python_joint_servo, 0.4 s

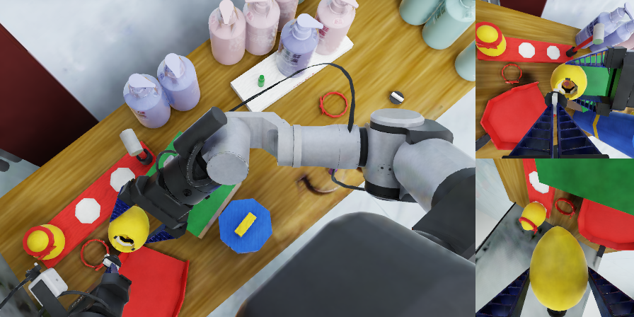R joints -34 -22 42 -86 -70 45 4, 357 109 186, 19 76 -62, -86 -18 -48, 76. L joints 7 18 4 -139 38 88 71, 316 173 247, 51 -36 -78, -5 -92 39, 7. Camera 173 -1 1135, 15 -14 -98, -68 -73 0
right.servo_j([-0.587, -0.389, 0.730, -1.493, -1.223, 0.782, 0.067])
right.gripper.move(0.076)
left.servo_j([0.119, 0.323, 0.075, -2.428, 0.657, 1.530, 1.239])
left.gripper.move(0.007)

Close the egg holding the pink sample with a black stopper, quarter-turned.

right.servo_j([-0.607, -0.403, 0.744, -1.488, -1.230, 0.776, 0.096])
right.gripper.move(0.061)
left.servo_j([0.116, 0.349, 0.008, -2.424, 0.630, 1.475, 1.179])
left.gripper.move(0.000)
